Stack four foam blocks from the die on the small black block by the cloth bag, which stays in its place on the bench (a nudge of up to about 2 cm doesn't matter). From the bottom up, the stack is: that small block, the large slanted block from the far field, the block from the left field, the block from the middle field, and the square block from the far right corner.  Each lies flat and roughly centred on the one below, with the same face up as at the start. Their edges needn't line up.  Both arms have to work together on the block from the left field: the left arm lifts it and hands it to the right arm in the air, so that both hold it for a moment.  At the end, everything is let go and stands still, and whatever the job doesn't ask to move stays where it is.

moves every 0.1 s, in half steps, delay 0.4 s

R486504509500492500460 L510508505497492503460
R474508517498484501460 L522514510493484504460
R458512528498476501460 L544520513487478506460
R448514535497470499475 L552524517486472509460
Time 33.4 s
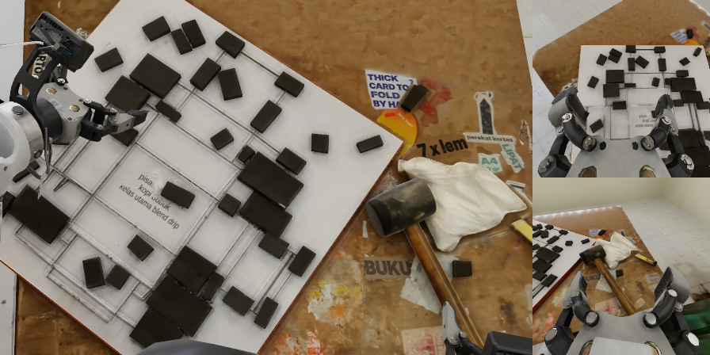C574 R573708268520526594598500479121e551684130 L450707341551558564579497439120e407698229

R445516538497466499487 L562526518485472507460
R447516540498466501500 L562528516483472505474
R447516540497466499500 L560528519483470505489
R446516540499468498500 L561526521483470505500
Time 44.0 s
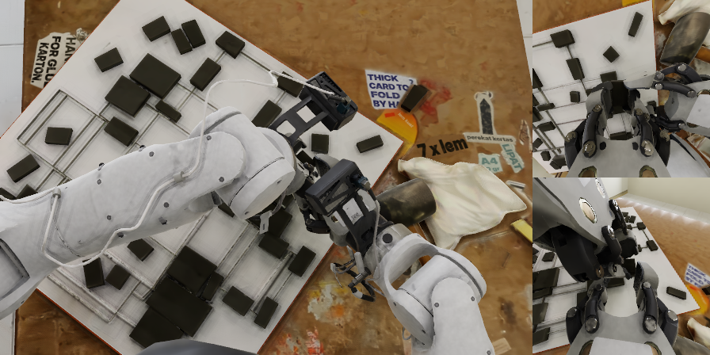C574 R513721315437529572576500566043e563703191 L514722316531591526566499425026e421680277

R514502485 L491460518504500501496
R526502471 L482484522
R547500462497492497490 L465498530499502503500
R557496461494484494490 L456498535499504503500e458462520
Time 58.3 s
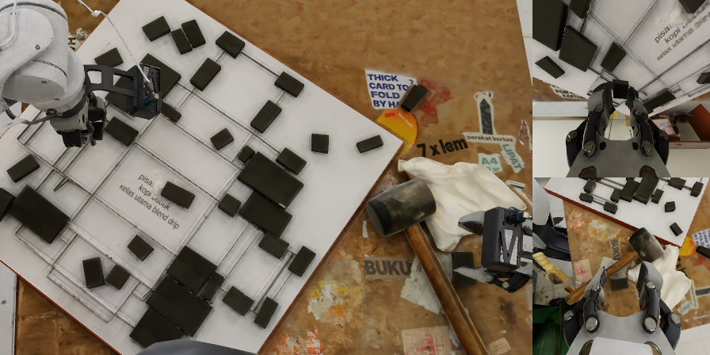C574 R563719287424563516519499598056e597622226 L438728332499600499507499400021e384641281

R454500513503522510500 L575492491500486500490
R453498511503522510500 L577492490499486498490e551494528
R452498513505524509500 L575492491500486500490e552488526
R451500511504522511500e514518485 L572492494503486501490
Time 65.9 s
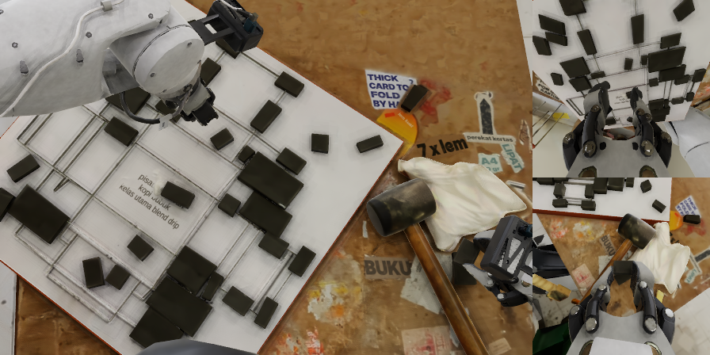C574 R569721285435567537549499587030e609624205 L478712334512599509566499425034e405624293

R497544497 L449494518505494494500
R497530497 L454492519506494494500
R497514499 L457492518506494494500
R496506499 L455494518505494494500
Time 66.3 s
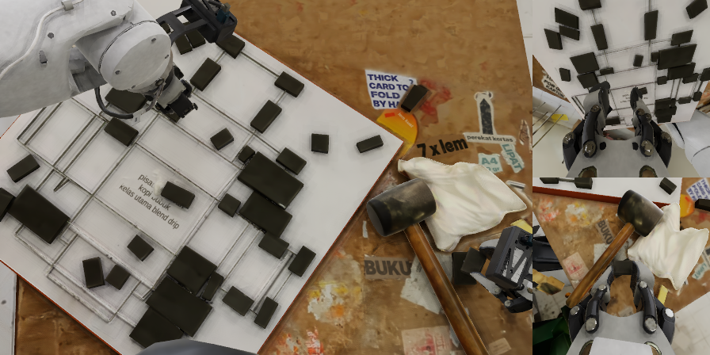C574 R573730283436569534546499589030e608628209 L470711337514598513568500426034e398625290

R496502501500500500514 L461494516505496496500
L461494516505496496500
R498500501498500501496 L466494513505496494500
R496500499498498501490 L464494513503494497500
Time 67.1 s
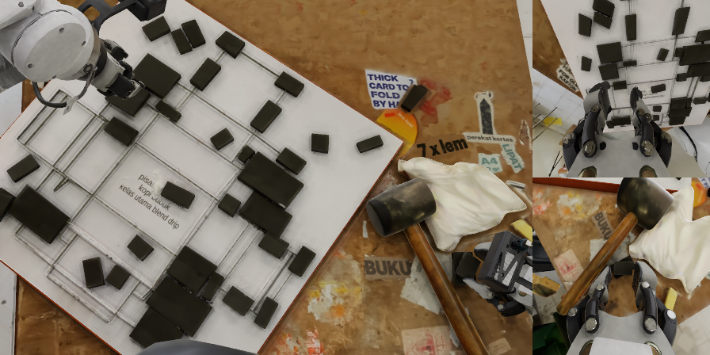C574 R573736283436569533546500589035e607631211 L453709344520596520573499431034e384626282

R500478500 L478498509
R500462500 L482496508503498497500
R501456502 L488496508
R501462502 L491498505
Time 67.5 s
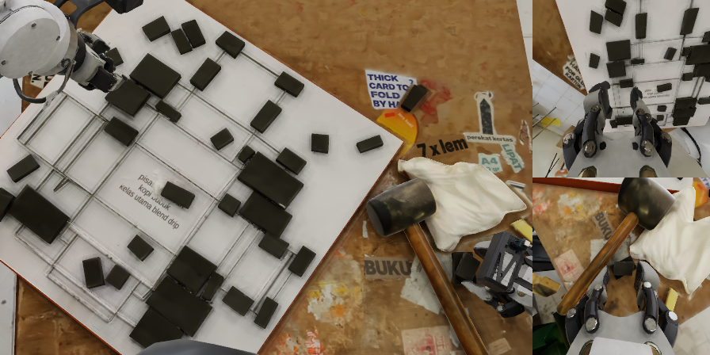C574 R573736283436569533545500589045e607631211 L447708346521595523574499433034e380627279

R500468500 L497498503
R499474498 L495498504
R500480500 L497498503
R502484499 L497498503
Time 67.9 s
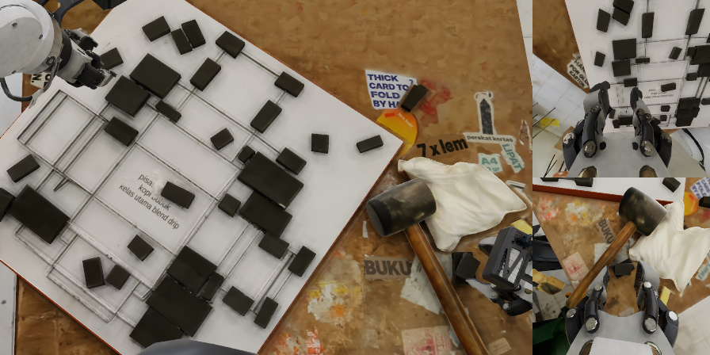C574 R573729283436569533545500589045e608627209 L444707347522595524575499434034e378627277

R501486497 L497498503
R501486497 L497498503
R499486498 L497498505
R500488500 L497498505502498499500
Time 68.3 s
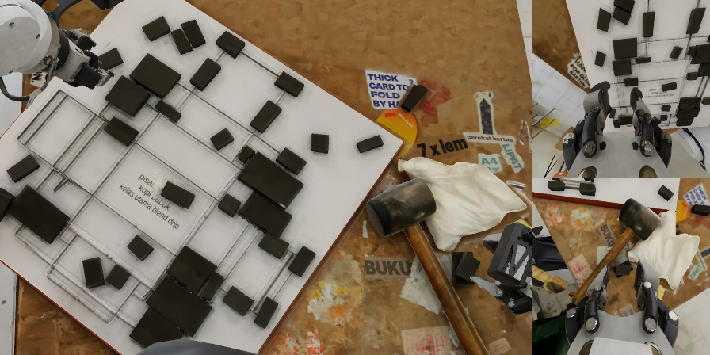C574 R573724283436569533545499589045e608624206 L443707347522594524575499434034e378627277

R500494500
hold
hold
hold
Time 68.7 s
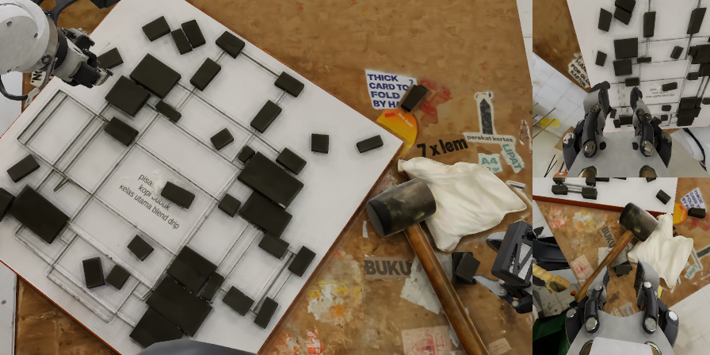C574 R573722283436569533545499589045e609623205 L443707348522594524575499434034e378627277

R481496500497502499486
R463490501497502497486
R440490502498502494490
R430494503497504490500
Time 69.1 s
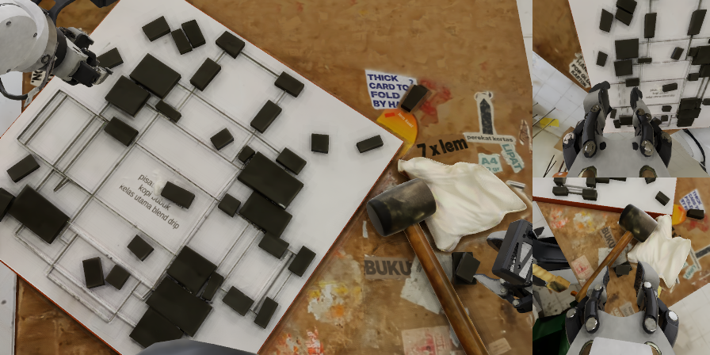C574 R573721283436569533545499589045e609622205 L443707348522594525576500435034e378627277

R423496501495502491500
R452496500
R451498503497500497500
R441502506496504493500
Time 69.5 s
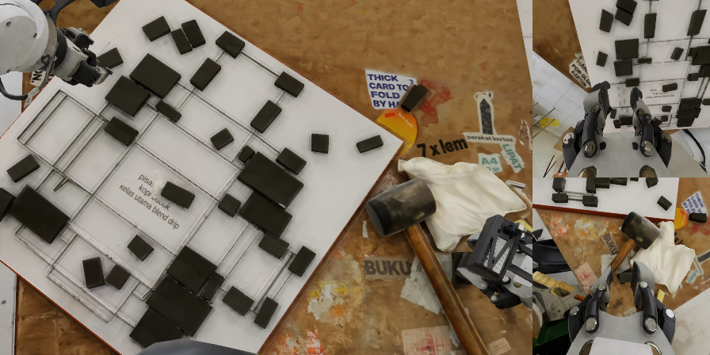C574 R565720284439572534548500588032e608620206 L443707348522594525576500435034e377627276

R419498502496502493500e488498527
R448498502e496504514
R446500500497500497500
R439504505495502491500
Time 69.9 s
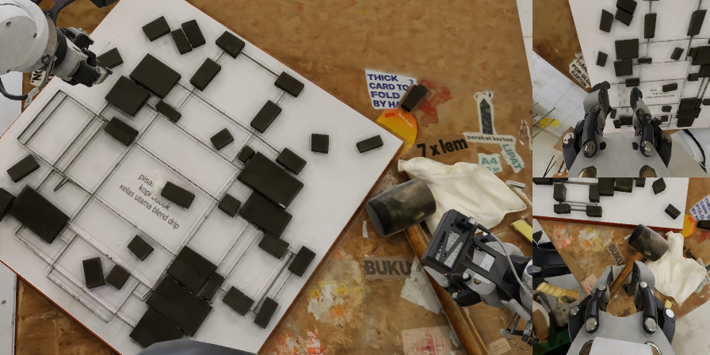C574 R554720284444576533550500586032e606617209 L443707348522594525576500435034e377627276

R420502500495500491500
R448502500e487504525
R447504498497500497500e487510525
R439506505496504493500
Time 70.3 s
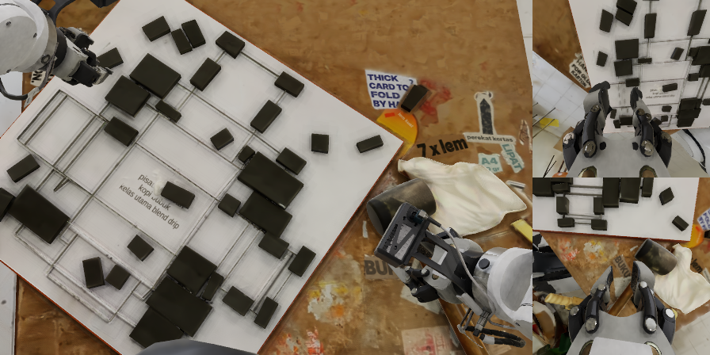C574 R543721285448579532552500585032e603616214 L443707348522594525576500435034e377627276

R421504502494502494500
R448502500
R448506500496500495500
R438510503495504491500
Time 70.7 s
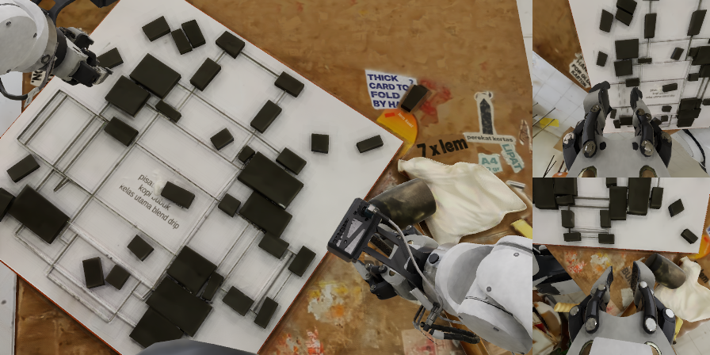C574 R531721286453583531554499584032e599616221 L443707348522594525576500435034e377627276

R421508502496502493500e461522548
R451506503e479522527
R448508502495502497500
R441512506494504494500
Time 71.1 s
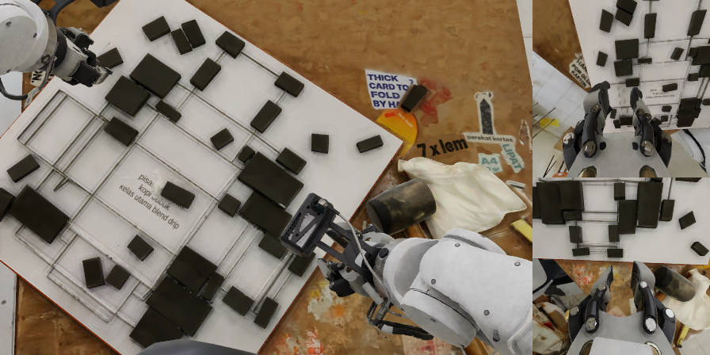C574 R519722287457586529556500583032e592616229 L443707348522594525576500435034e377627276

R422512504496502493500
R451508503
R448508502496502495500e466524525
R442512508494504494500e453532532
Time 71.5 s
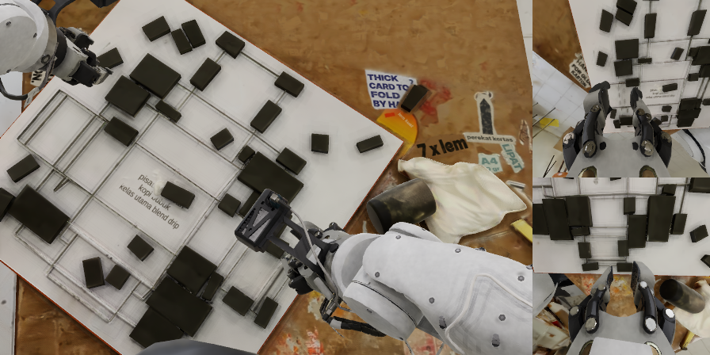C574 R508724287462588527558500582032e585619237 L443707348522594525576500435034e377627276

R420512504494502495500
R451510503
R448510502496502495500
R441512506494506494500
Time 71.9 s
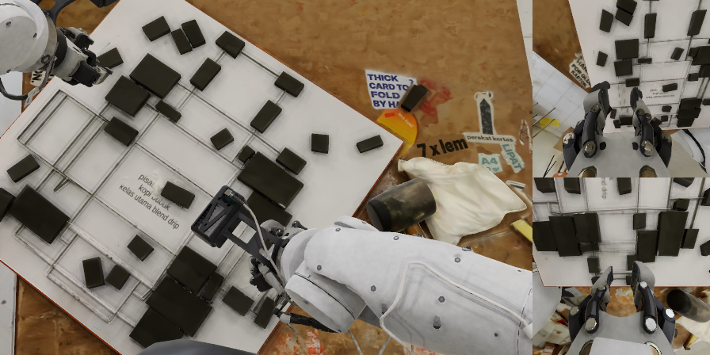C574 R497726288467591525560500580032e576622244 L443707348522594525576500435034e377627276

R422510506494504494500
R451508505
R449508504497502497500e457530511
R441512506496504493500e443540512
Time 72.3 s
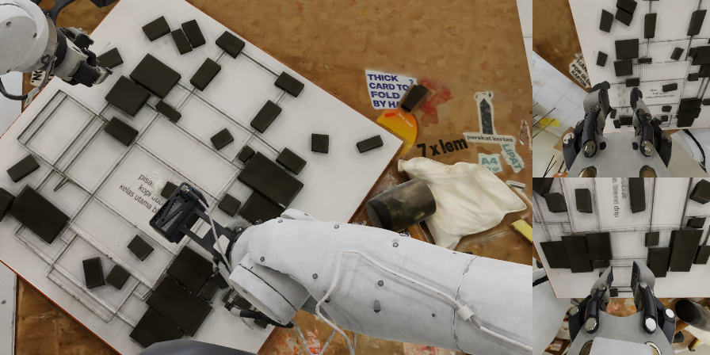C574 R485728288471593523561500579032e566627249 L443707348522594525576500435034e377627276

R425512503494504495500
R446508502
R459506504497502497500
R463508503496502495500
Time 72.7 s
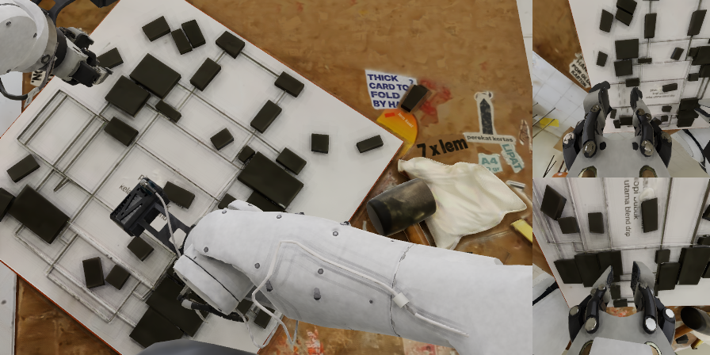C574 R474730289476595520563500578032e554631252 L443707348522594525576500435034e377627276

R461506502e466536500
R469506501497502499500e479538498
R475506500
R479502500497502499500
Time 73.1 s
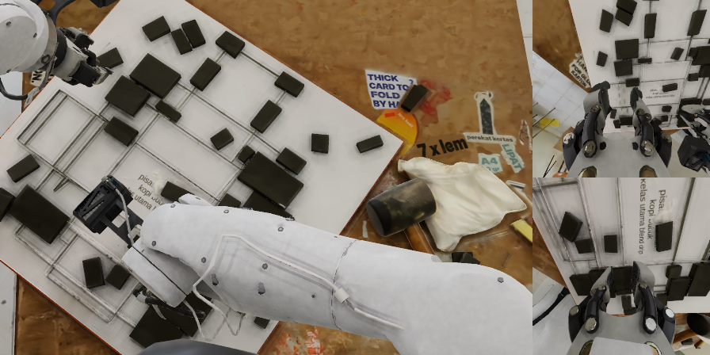C574 R464732290479596518565500576032e544636254 L443707348522594525576500435034e377627276

R484502501
R482502502e486524496
R484504501499502498500e488528495
R480504498
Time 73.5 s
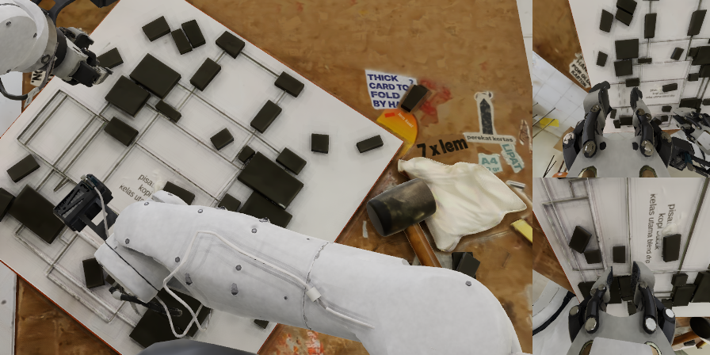C574 R459733290481597516565500576032e538641253 L443707348522594525576500435034e377627276

R487502498
R496500501
hold
hold
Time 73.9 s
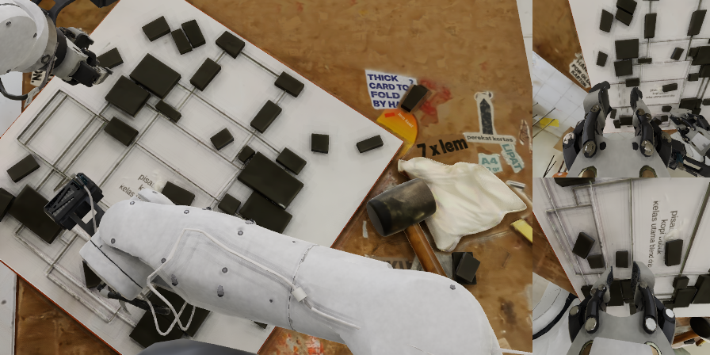C574 R456734291482597516566500575032e536644253 L443707348522594525576500435034e377627276

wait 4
R498514501
R498528501498502501500
R499530498
R499524498
R497512499500500500480e503526495
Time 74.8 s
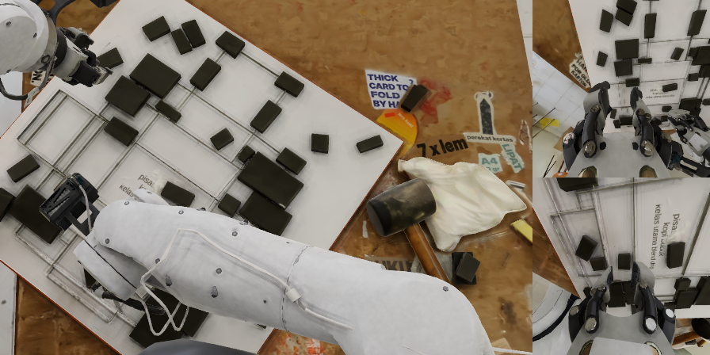C574 R455734291482597516566500575032e534645253 L443707348522594525576500435034e377627276

R500504500500500500480e503520497
R497502497498502501487
R500500500500500500491
R500500500500500500491
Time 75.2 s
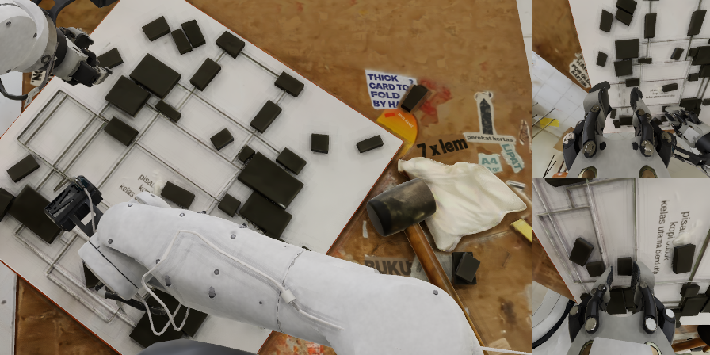C574 R455739291483597516567500575028e533648252 L443707348522594525576500435034e377627276

R502502499500500500491
R500490500
R500478500
R500450500
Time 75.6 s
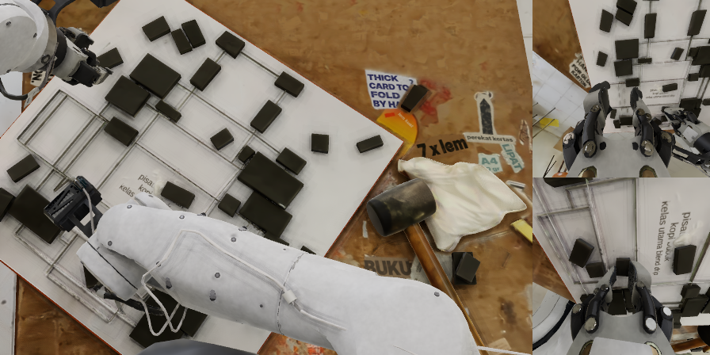C574 R454739291483597515567500574021e533650252 L443707348522594525576500435034e377627276

R501430502e521482506
R499450504e515494502
R496482501
hold
hold
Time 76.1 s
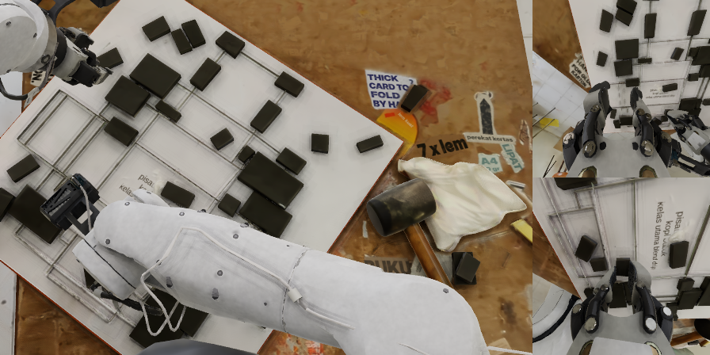C574 R455733290483597515567500574021e535648252 L443707348522594525576500435034e377627276

hold
R527498498
R555496495
R573492500
R573490498
R573492498e577506490
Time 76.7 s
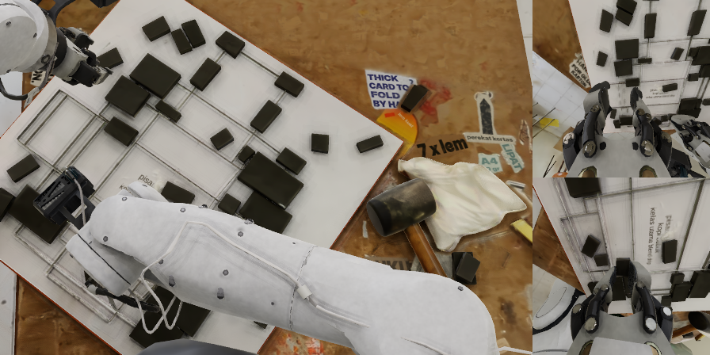C574 R455729290482597515567500575021e538647253 L443707348522594525576500435034e377627276

R548494500e551510490
R546496494
R558492492
R575492497
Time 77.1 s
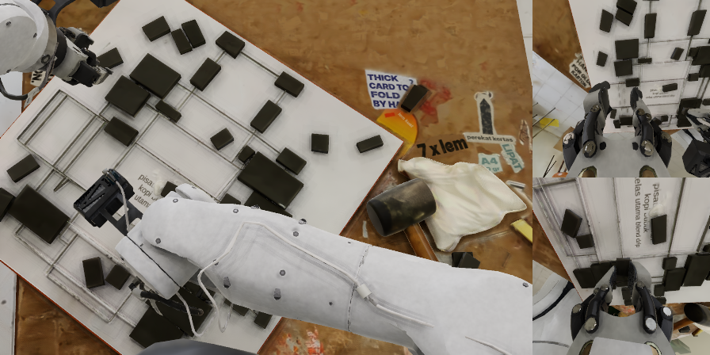C574 R469727290483597516567500574021e550645252 L443707348522594525576500435034e377627276

R548494500
R550496499
R561494495
R577494499
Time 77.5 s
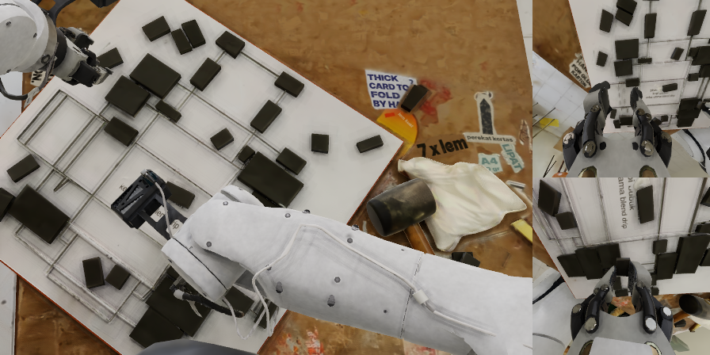C574 R481726289483597515567501574021e562646250 L443707348522594525576500435034e377627276

R548494500e543504478
R550494499e543508476
R558494492
R574494496
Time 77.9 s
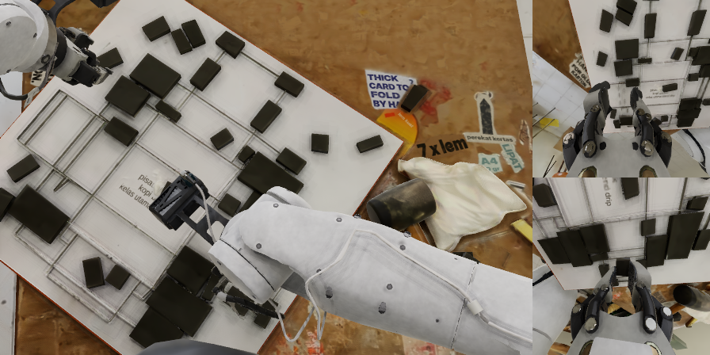C574 R492725288482597515567501574021e572644246 L443707348522594525576500435034e377627276

R549494497
R550494499
R561494495
R577494499
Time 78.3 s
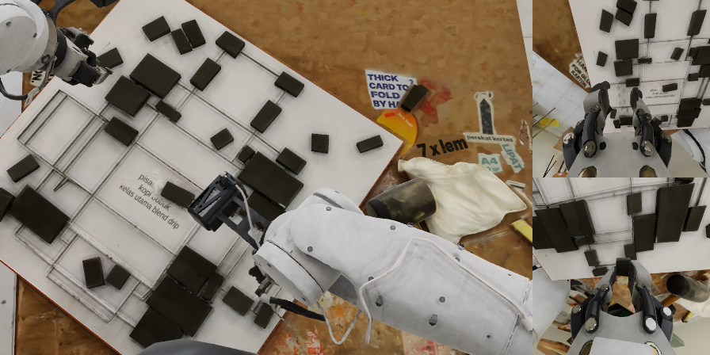C574 R504724287482597515567500574021e582644241 L443707348522594525576500435034e377627276

R550496499e532504469
R550496499e530506468
R558496492
R574496496
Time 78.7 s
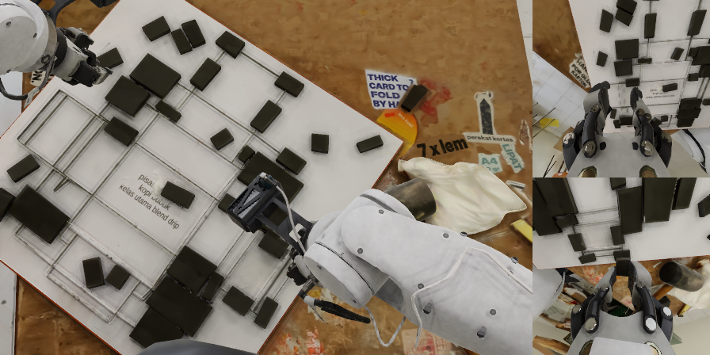C574 R516723286482597515567500575021e590642234 L443707348522594525576500435034e377627276

R550496499
R550498499
R561498495
R577500497
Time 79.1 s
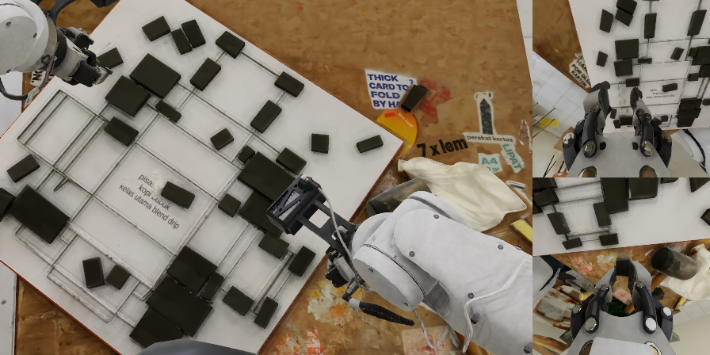C574 R528723285482597515567500575021e597642227 L443707348522594525576500435034e377627276

R550498499e519508467
R550500499e517510467
R560500496
R577502497
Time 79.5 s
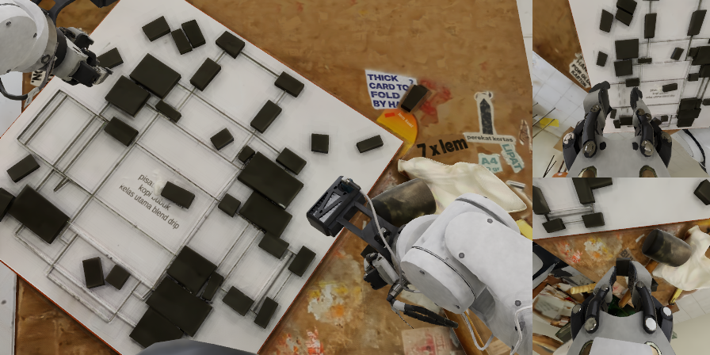C574 R540722285482597515566500575021e602641220 L443707348522594525576500435034e377627276

R552498500
R552502500
R562502497
R578504496
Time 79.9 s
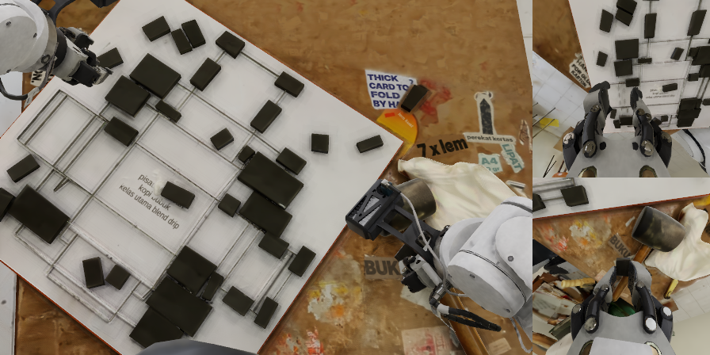C574 R551722284482597515566500575021e606642212 L443707348522594525576500435034e377627276

R548502500
R542520499e503516484
R546538498e503524484
R539536496
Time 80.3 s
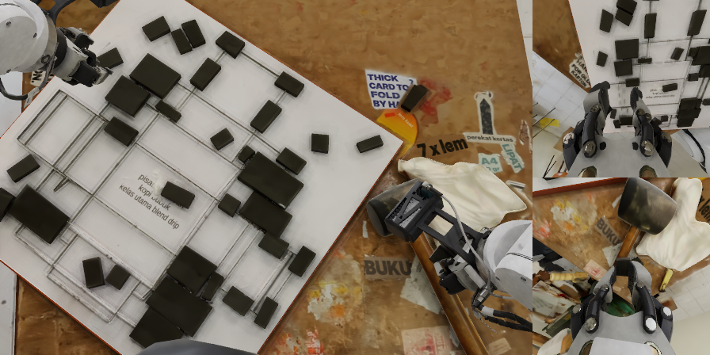C574 R563723283482597515566500575021e609641206 L443707348522594525576500435034e377627276

R516536497
R503544501
R499542498
R499530496
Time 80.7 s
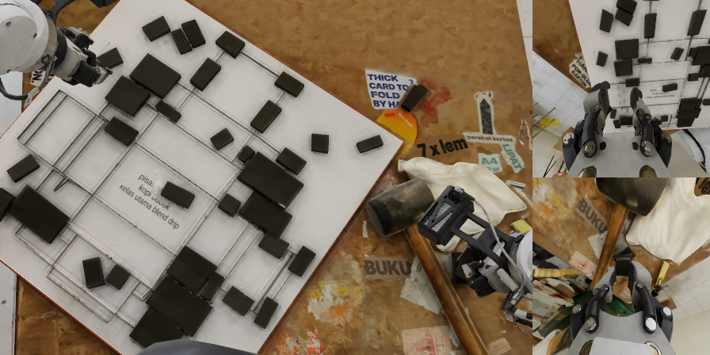C574 R572727283483597516567500575021e610643203 L443707348522594525576500435034e377627276

R500516500
R500510500
R498504501500500500514
hold
